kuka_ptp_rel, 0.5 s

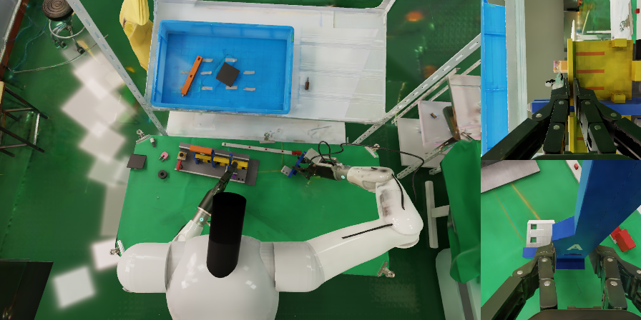R joints 105 -20 -112 60 -23 -51 -11, 412 -312 95, 36 53 -77, 82 -57 0, 34. L joints -23 66 61 -70 -43 50 -153, 396 -28 144, 85 -53 0, -1 -1 -100, 5. Camera 40 -42 1347, 30 -1 -95, -1 -100 1

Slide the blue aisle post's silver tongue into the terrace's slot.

R: PTP_REL {A1 1.49, A2 -13.65, A3 -0.97, A4 0.26, A5 -4.97, A6 -0.79, A7 -0.92}
R: GRIP(0.0)
L: GRIP(0.0)
